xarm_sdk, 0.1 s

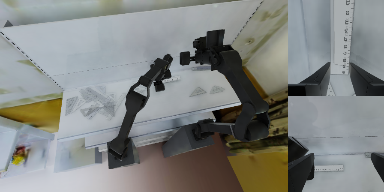R 362 -239 279, 77 -1 -63, -2 -100 0, 86. L 406 -67 38, 31 4 -95, -95 0 -31, 25. Camera -85 118 754, 47 -10 -87, -21 -98 0
right.set_servo_cartesian([361.6, -238.8, 278.8, -179.6, -50.8, -1.6])
right.set_gripper_position(846)
left.set_servo_cartesian([405.8, -67.4, 38.4, -161.9, 2.2, -89.4])
left.set_gripper_position(243)

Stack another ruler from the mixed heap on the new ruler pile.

right.set_servo_cartesian([361.6, -238.8, 278.9, -179.7, -50.9, -1.5])
left.set_servo_cartesian([408.4, -70.8, 30.2, -161.8, 1.8, -90.0])
left.set_gripper_position(374)
